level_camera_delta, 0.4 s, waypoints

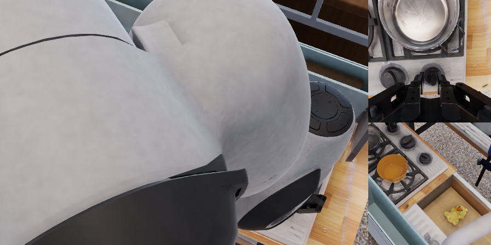R 146 819 250, 1 100 0, 88 0 -48, 21. Camera 859, 0 90 43, 100 0 0

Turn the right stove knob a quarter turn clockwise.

R503500495501500501499
